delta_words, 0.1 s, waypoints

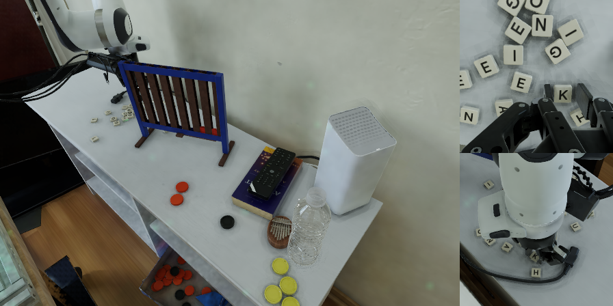R -357 549 887, 0 100 -1, -85 0 53, 32. Camera 563, -4 69 72, 100 5 0

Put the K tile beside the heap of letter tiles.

R right 1 tipaway 0 close 32
